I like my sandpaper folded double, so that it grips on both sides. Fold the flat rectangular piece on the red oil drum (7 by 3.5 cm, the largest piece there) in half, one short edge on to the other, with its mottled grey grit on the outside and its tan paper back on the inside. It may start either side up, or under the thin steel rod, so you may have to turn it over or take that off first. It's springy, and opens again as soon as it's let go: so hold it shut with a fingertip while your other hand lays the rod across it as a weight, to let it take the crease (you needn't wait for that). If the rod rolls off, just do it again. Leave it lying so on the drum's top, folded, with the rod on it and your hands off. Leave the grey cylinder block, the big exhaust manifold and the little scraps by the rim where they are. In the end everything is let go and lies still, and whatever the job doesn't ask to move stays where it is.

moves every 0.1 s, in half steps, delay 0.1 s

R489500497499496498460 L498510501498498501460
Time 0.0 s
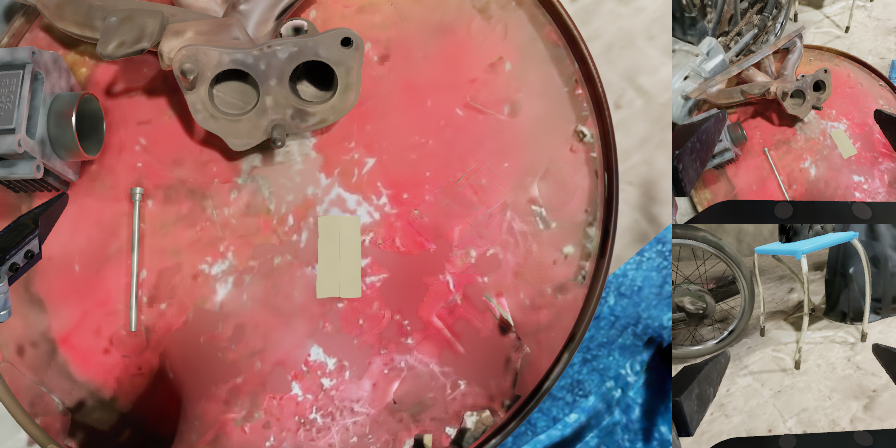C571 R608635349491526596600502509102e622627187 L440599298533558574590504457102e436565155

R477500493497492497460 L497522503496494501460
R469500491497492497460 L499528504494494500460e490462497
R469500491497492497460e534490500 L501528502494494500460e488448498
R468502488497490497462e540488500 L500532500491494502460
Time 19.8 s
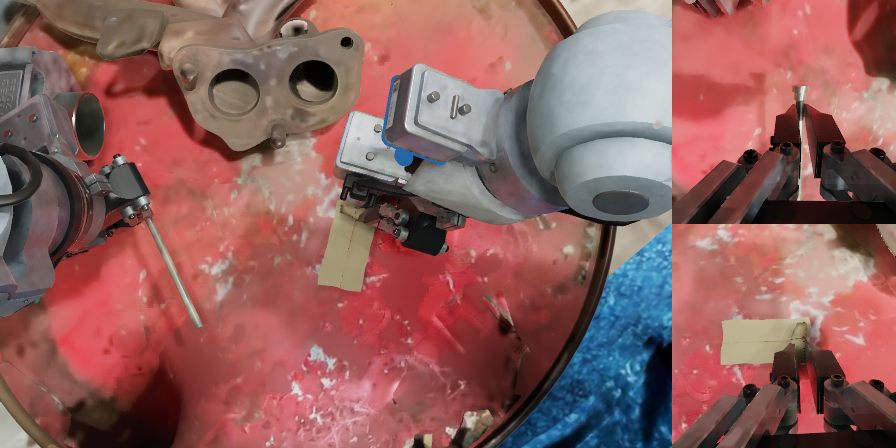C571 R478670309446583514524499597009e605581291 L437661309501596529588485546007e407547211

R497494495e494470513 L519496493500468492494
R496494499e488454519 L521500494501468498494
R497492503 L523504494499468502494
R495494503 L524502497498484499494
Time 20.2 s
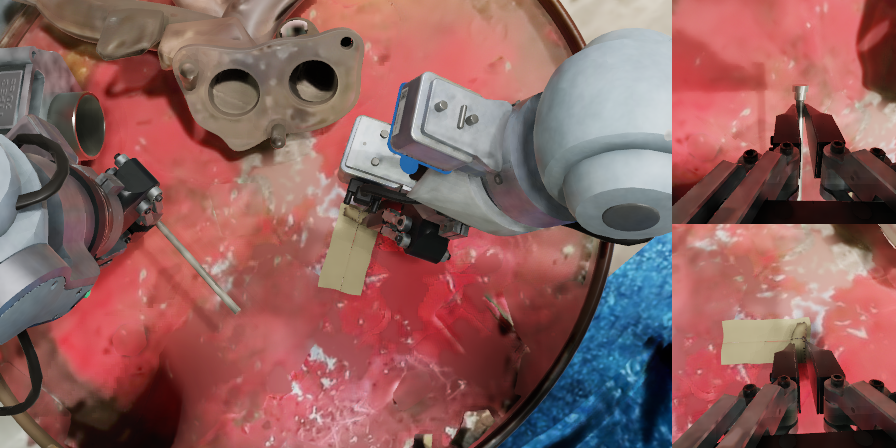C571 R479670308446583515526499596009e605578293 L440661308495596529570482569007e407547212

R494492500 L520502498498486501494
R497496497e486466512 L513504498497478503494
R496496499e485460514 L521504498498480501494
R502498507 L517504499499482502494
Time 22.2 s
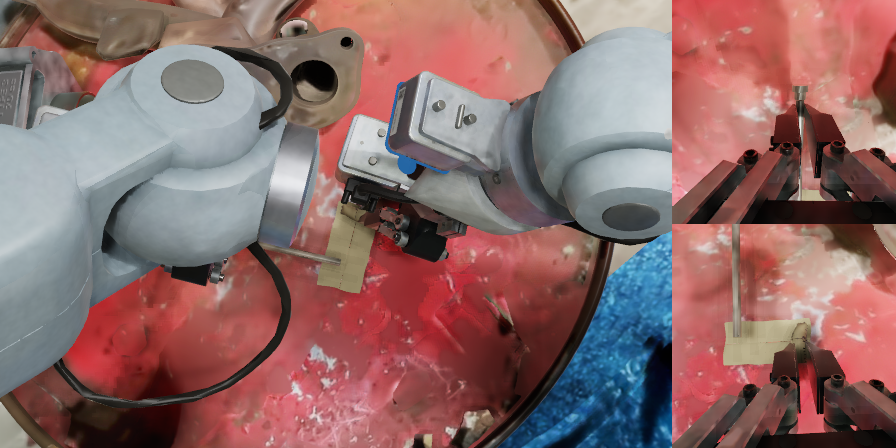C571 R478669308446583515526499597009e602571295 L450665305476596516526491596007e410548238

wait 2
L501502502
L505506504
L505508504
L506508502
L504508499
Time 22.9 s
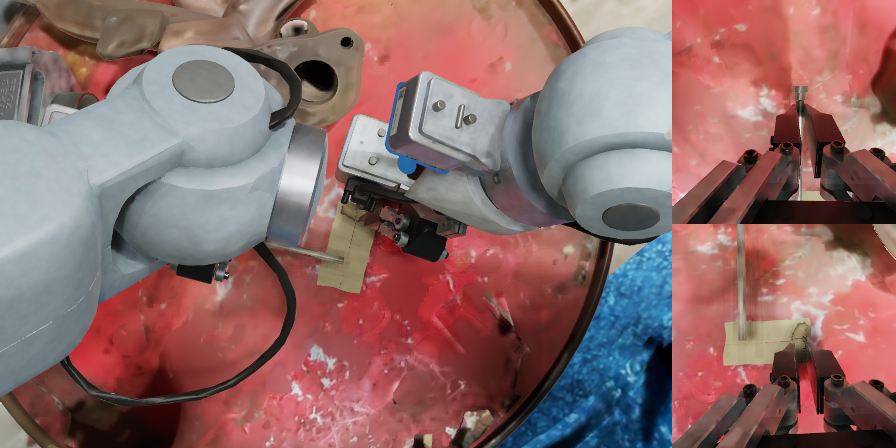C571 R478669308446583515526499597009e602571295 L450666306476596516526490596007e410548240

L506508500
L502510499
L500510500
L498510499
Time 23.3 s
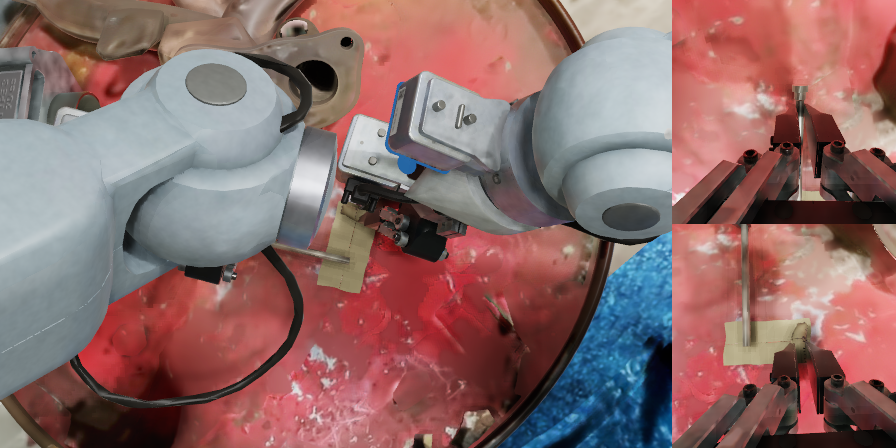C571 R478669308446583515526499597009e602571295 L451667306476596516526490596007e410548241

L500510500
L501510498
L501510498
L500500500
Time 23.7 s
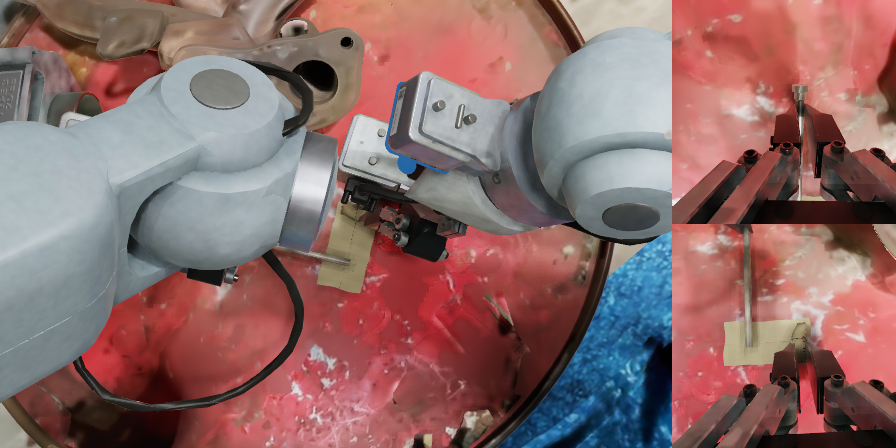C571 R478669308446583515526499597009e602571295 L451669306476596516526490596007e411549242

L500500500
hold
hold
hold
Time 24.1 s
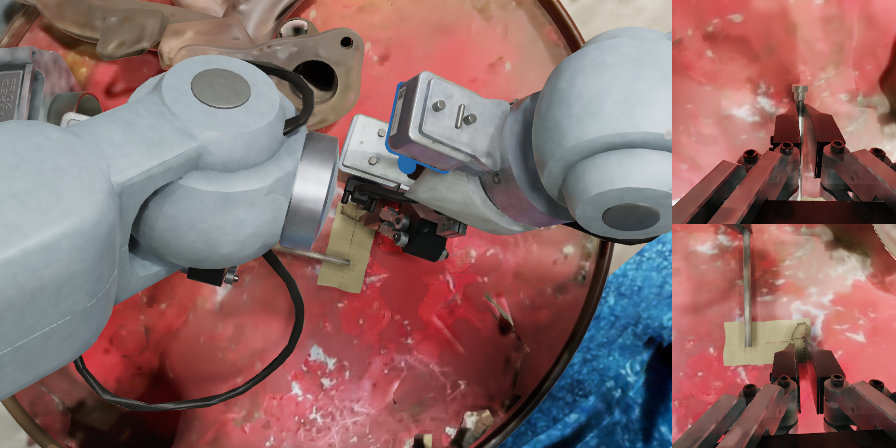C571 R478669308446583515526499597009e603571295 L451669306476596516526491596007e411549242

R499488496499502502493
R498478493498502506493
R496472486500500508493
R497476482502500509493
R493480475502500509493
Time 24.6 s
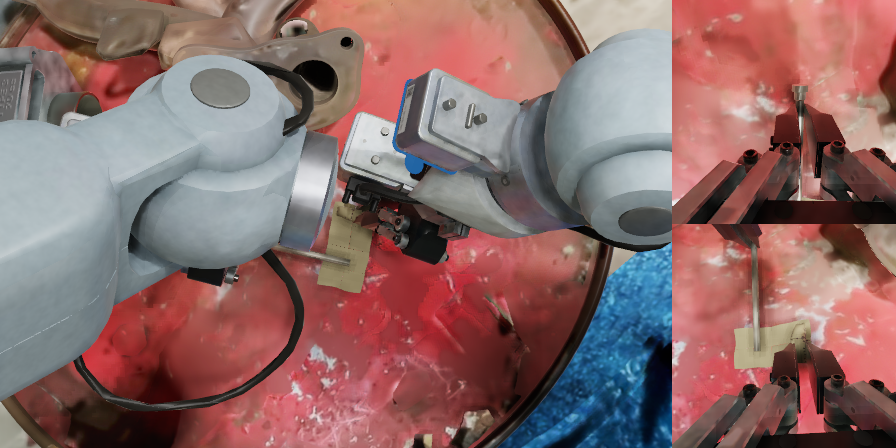C571 R478665307443580516527500596009e605571295 L451669306476596516526491596007e411549242

R494486471502500509493
R493494469502498509493
R494500473500498506493
R496502478498500506493
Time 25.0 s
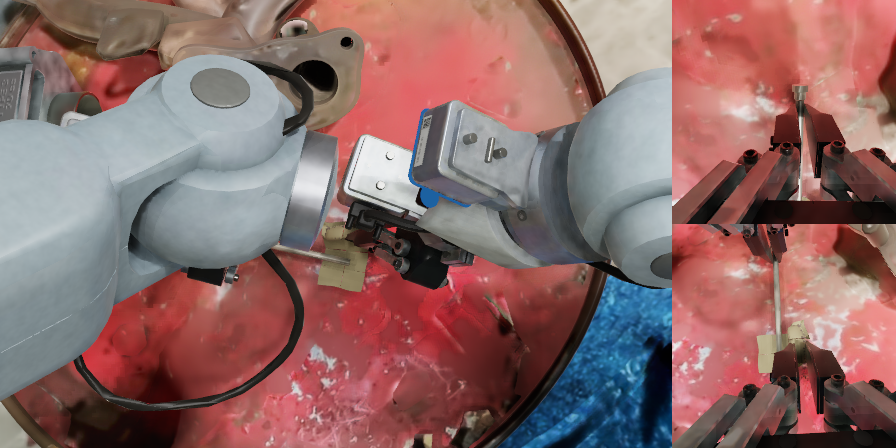C571 R476663302438576517527500596009e607572295 L451669306476596516526490596007e411549242

R500502487
R502506488501500502493
R500508487501500504493
R498510480501500504493
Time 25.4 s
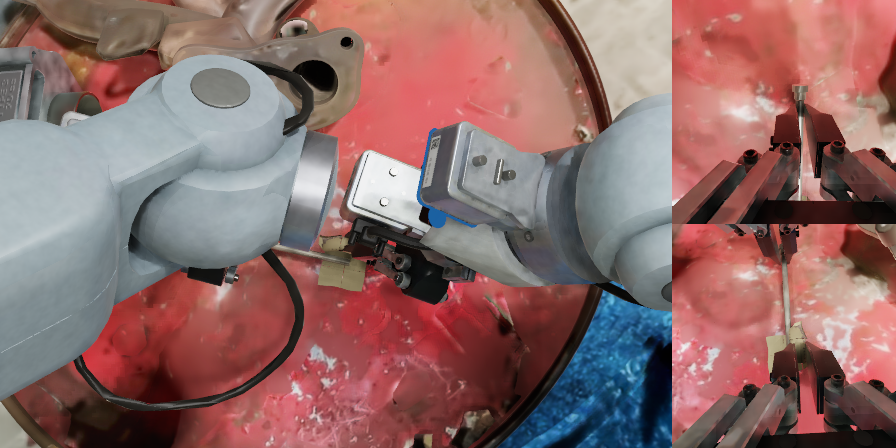C571 R475663300436575518527500596009e608574294 L451669306476596516526490596007e411549242

R499510483501500504493
R500506485e511522491
R502504492e511518493
R501500496
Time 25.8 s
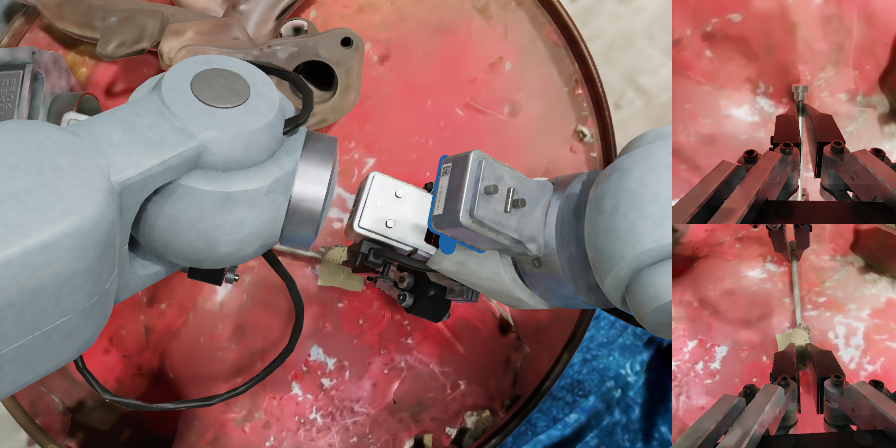C571 R475664298434573519527499596009e609577293 L451669306476596516526491596007e411549242

R501500496
R501502496
R501502496
hold
hold
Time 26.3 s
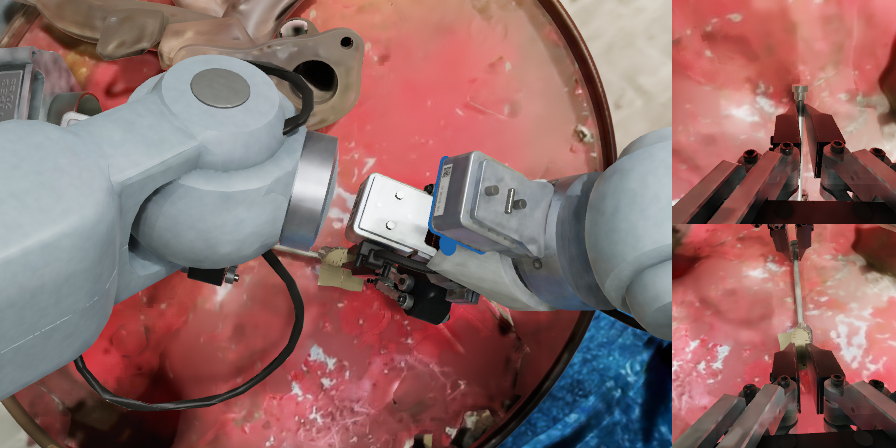C571 R475664297434573518527500596009e610578292 L451669306476596516526491596007e411549242

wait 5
R500504494
R499508489499498502493
R499508489
R500510494e507522490
R500512494501502502493e508526488
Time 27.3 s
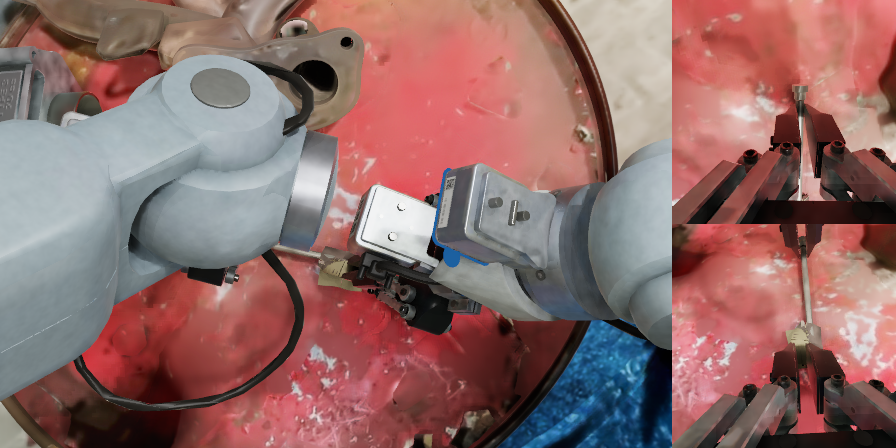C571 R475665296433572518526500597009e610579292 L451669306476596516526491596007e411549242

R500510494
R500512494
R500514494
R500512494
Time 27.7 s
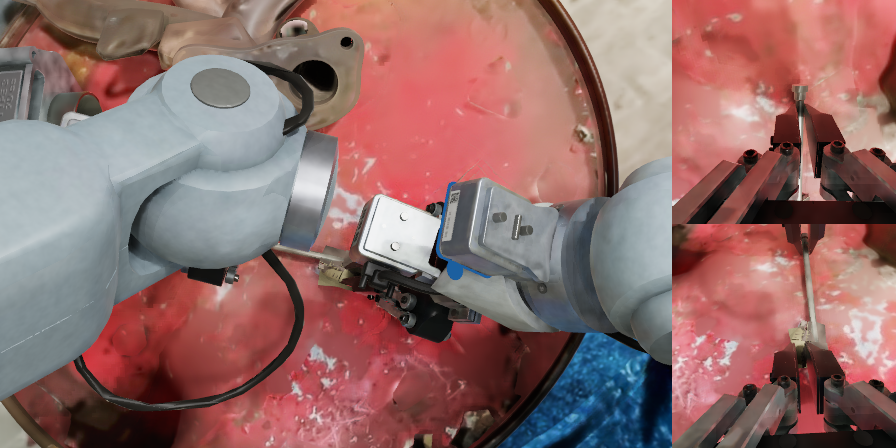C571 R475667295432571519527500596009e611582290 L451669306476596516526491596007e411549242

R500508494e502512494
R500506494e502512494
R500506494
R502506494
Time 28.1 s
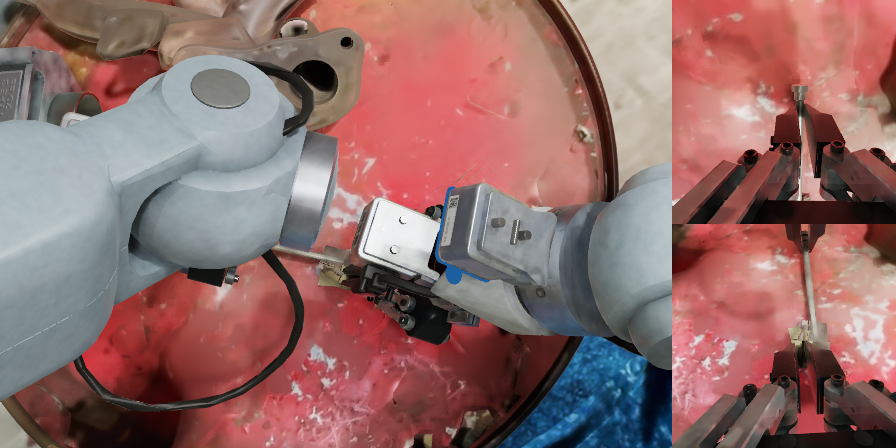C571 R474667295433571519527500596009e611584290 L451669306476596516526491596007e411549242

R502504494
R502504494
R502504494
R501504496
R501504496
R501504496
R501504496
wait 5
R502500501 L500498500
R502496501 L499498498
L498498499
L496498501
R501498504 L486498504
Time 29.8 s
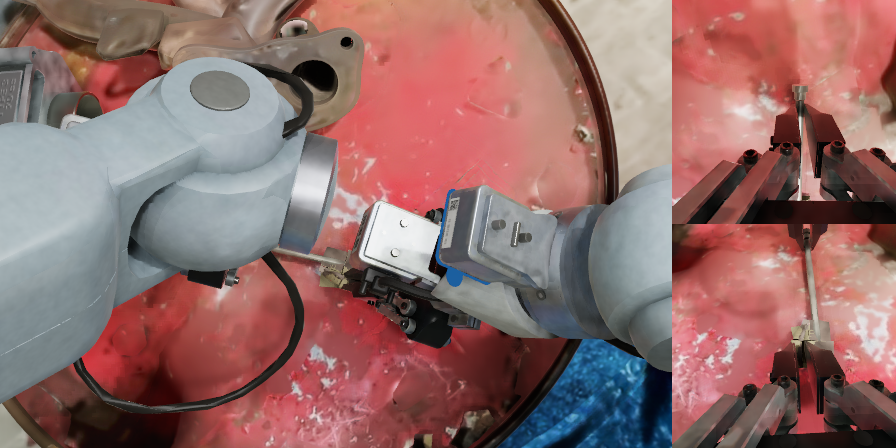C571 R475668294433572518527501596009e611584290 L451669305476596516526491596007e410549242

R501498504 L479498506
R501498504 L477498508
R501498504 L477498508
R501498504 L477498508
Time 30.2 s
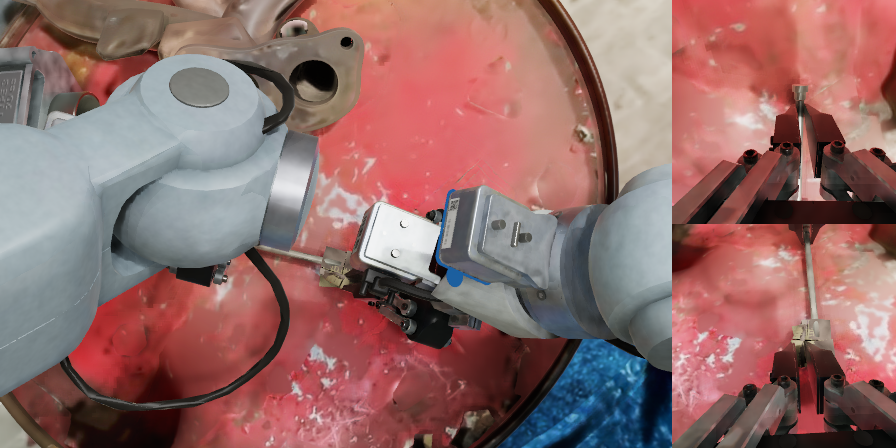C571 R475668294433572518526501596009e611584290 L448669306477596516526491596007e410548240

R499498504 L477498506
R499498504 L482498503
R499498504 L484498504
R499498504e504508495 L485498502
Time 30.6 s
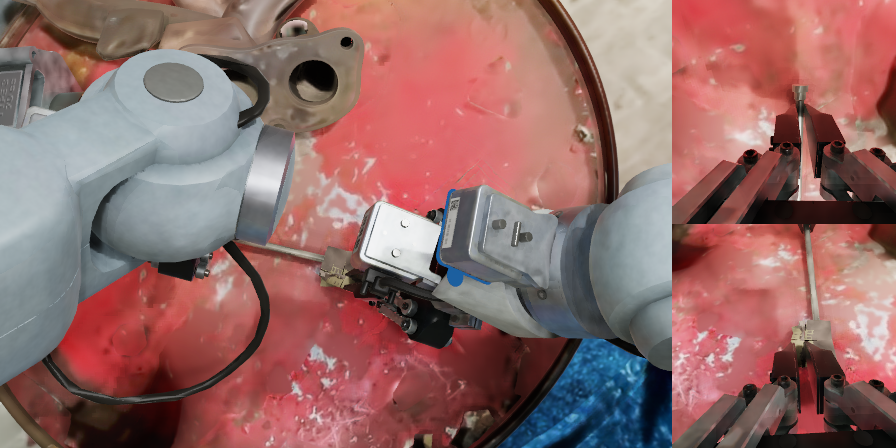C571 R475668294433572518526500596009e611584290 L446668307476596516526490596007e410548238

R499498504e504508495 L487498502
L489498501
L489498501
L492496500
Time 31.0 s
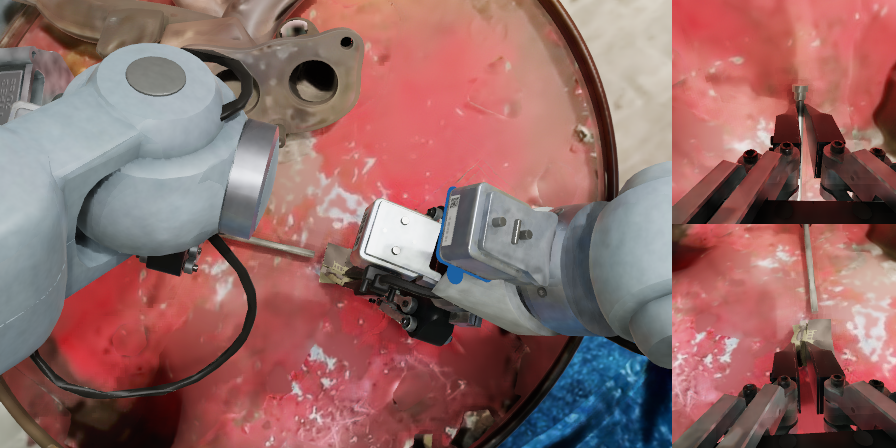C571 R475667295433572518527500596009e611584289 L444668308476596516526490596007e409548238

L494494500
L497492503
L497492503
L497492503
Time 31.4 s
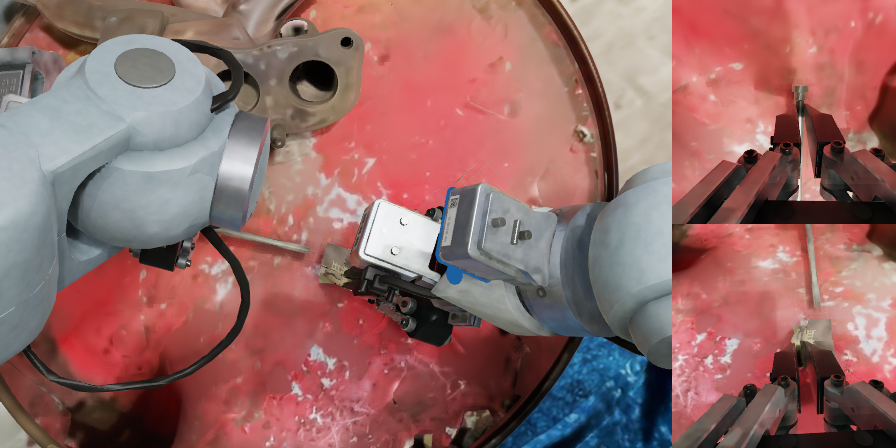C571 R475667295433572518527500596009e611585289 L443667309476596516526490596007e409548237

L495492503
L495490503
L496494501
hold
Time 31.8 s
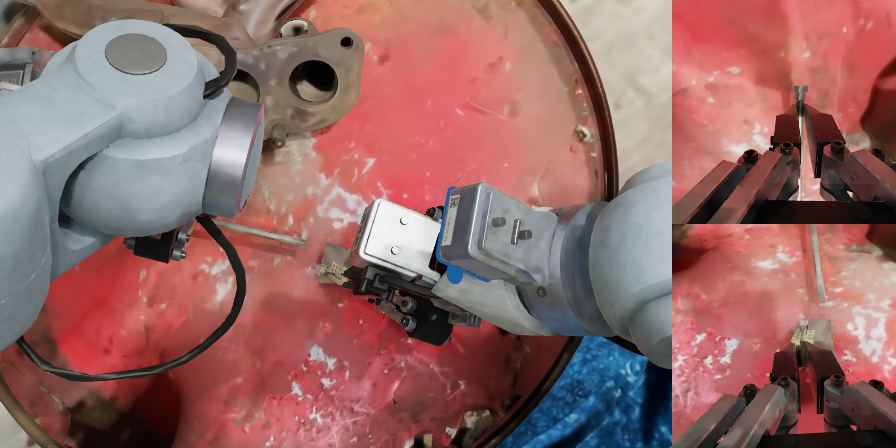C571 R475667295433572518527500596009e611585289 L443665310476596516526490596007e409547236

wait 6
R500502500
R500506500
R501508498
R499510498
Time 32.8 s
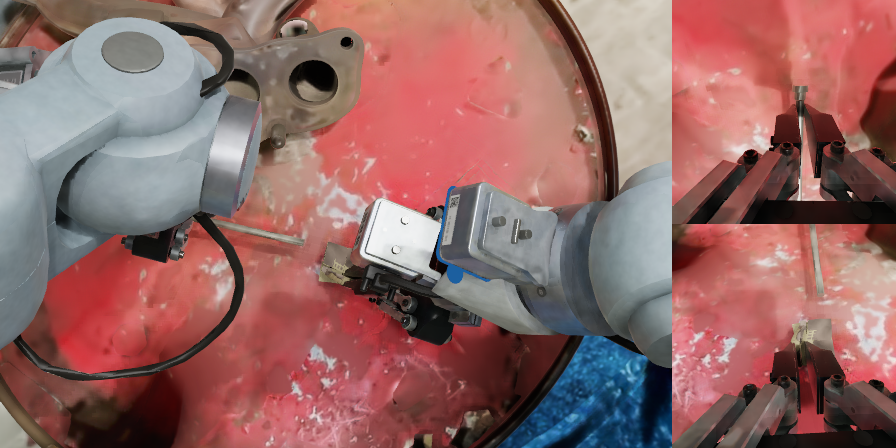C571 R475668295433572519527500596009e611585289 L442665309476596516526491596007e409547236

R499510498
R499510498
R500500500
R500500500
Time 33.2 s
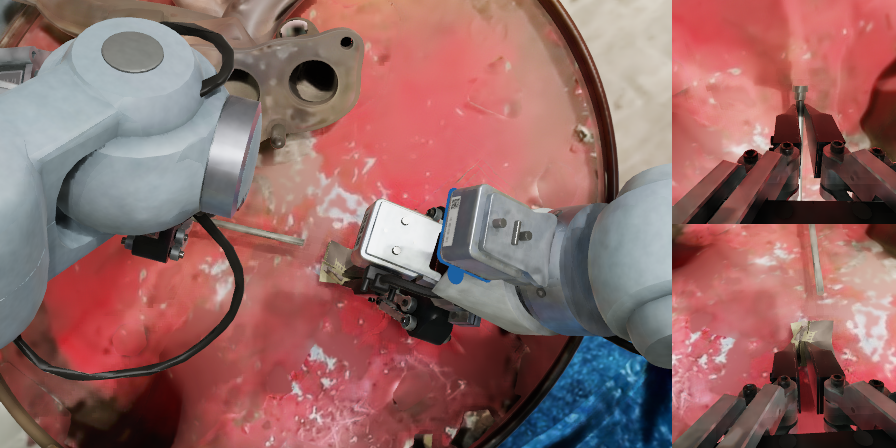C571 R475669295432571519527500596009e611585289 L442665309476596516526491596007e409547236

hold
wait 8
L511500497
L525502495
L535504494499502498494
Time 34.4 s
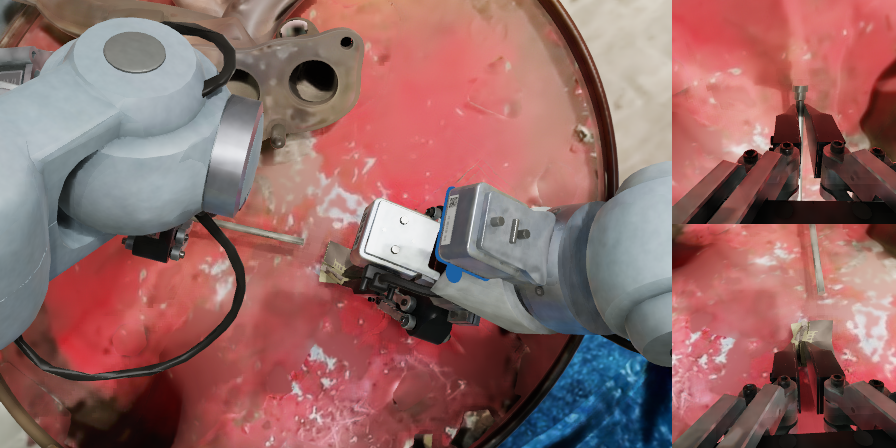C571 R475669295433572518527500596009e611585289 L443665309476596516525490596007e409547237

L536506490
L527506494499500496494
L531506493
L531504493
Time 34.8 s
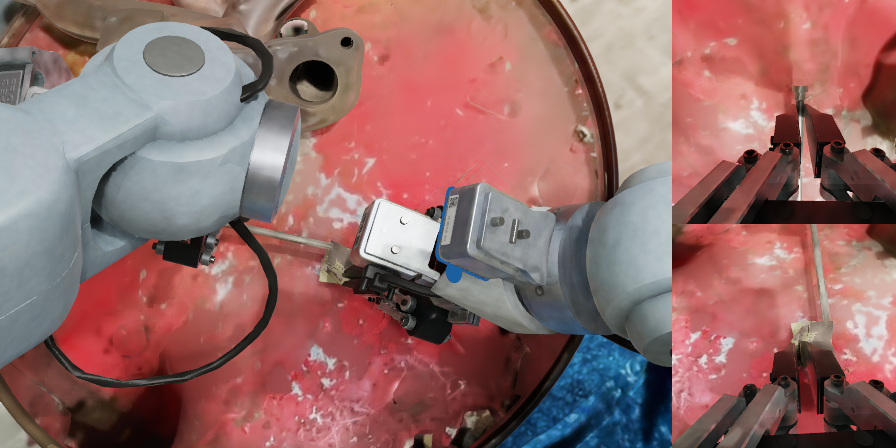C571 R475669295433572518527500596009e611585289 L448666308477596515525490596007e410548240

L540504491497502495494
L541506487497504495494
L531508488
L529506488497502497494
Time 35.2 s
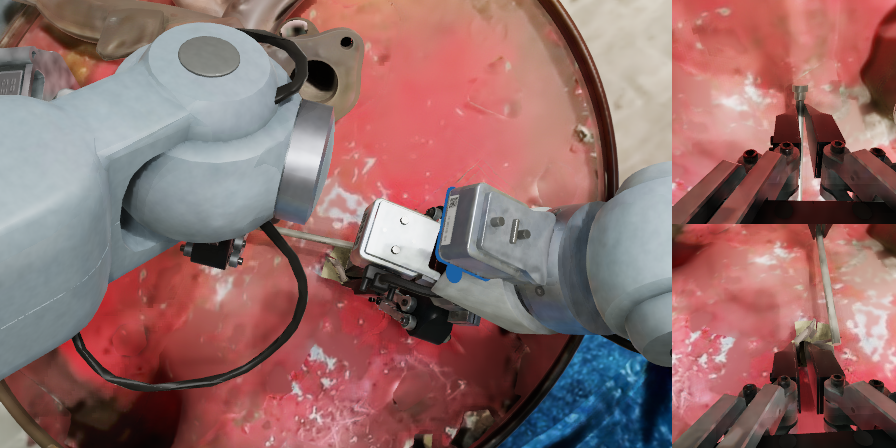C571 R475669295433572518527500596009e611585289 L454666308479596516526490596007e411548242

L527506487
L527506487
L526506489
L524506489497500497494
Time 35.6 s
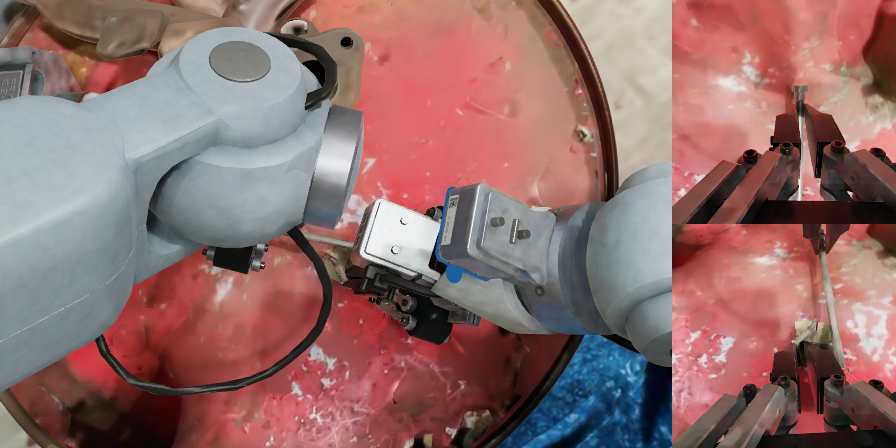C571 R475669295433572518527500596009e611585289 L458667307480597515526490596007e411550244

L521506487
L519506487
L519504487
L519506487496502499494
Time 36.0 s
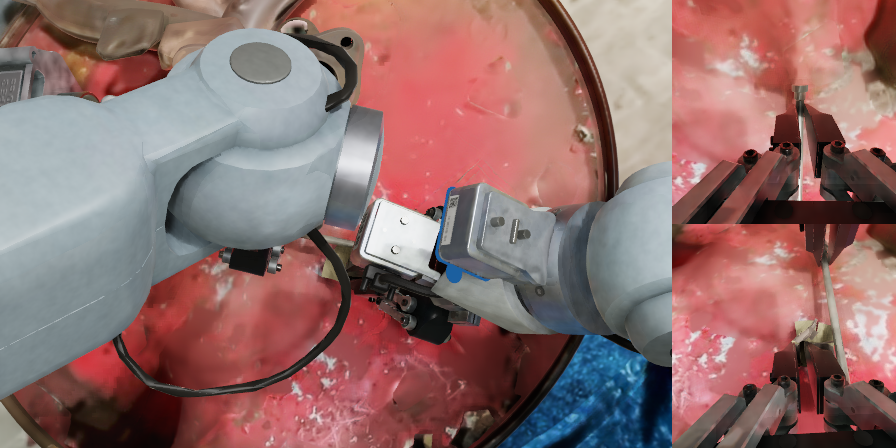C571 R475669295433572518527500596009e611585289 L460667306480597515525490596007e412551245

L517506486
L517506486
L517506486
L517506486495502496494
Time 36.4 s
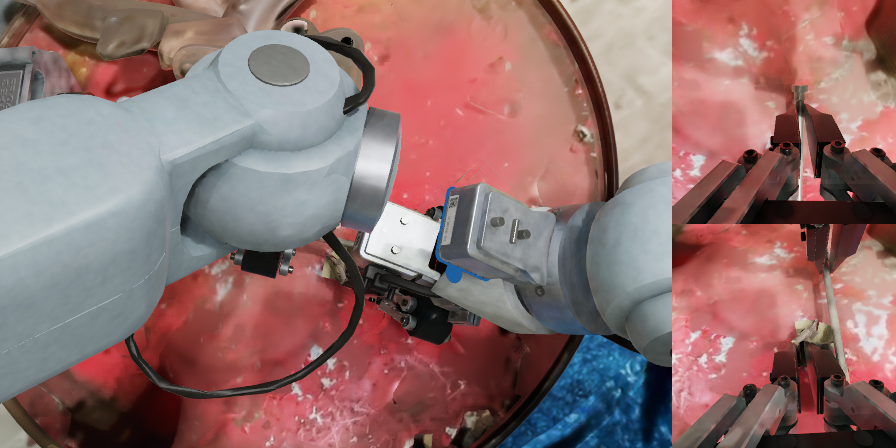C571 R475669295433572518527500596009e611585289 L462667306480597515525491596007e412552246

L517506484495502496494
L512506487
L510508486
L513510483
